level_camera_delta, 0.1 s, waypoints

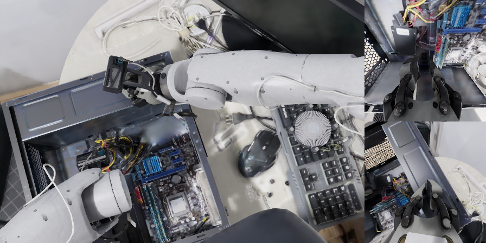R -130 1070 319, -74 66 12, 17 1 99, 0. L -141 1151 70, 2 100 1, 95 -2 32, 22. Camera 1277, 0 97 22, 100 0 0

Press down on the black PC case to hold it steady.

R502505501500500498500 L535505494503502505497
